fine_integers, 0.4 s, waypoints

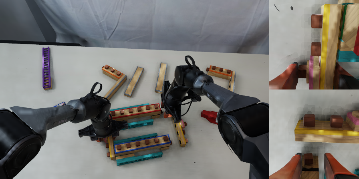R 378 -113 42, -2 16 -99, -97 -22 -1, 25. L 270 107 22, -2 -2 -100, 24 -97 1, 42. Camera -7 -9 758, 55 3 -83, 5 -100 0
37822,-11256,4228,-23662,18824,1801,2488,27016,10683,2179,31058,3766,-331,4215

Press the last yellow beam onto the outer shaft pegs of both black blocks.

38114,-10402,2900,-23312,18390,1163,2430,27017,10687,2180,31059,3754,-332,0
